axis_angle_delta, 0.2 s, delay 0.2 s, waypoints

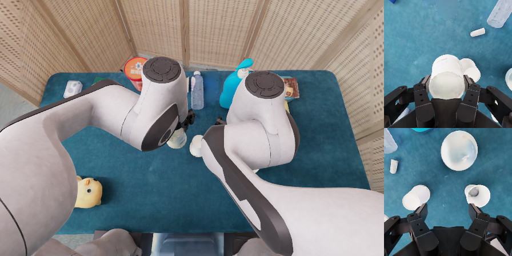R 374 -131 208, 1 -1 -100, -39 -92 1, 72. L 384 59 215, 0 0 -100, 53 -85 0, 56. Camera 153 -11 849, 37 2 -93, 6 -100 0

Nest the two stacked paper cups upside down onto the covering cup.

right position: -3.1 -5.7 2.0; rotation: 0.11 0.06 0.99 8.4; gripper: 7.2
left position: 0.9 -6.0 -1.5; rotation: -0.08 -0.02 1.00 1.7
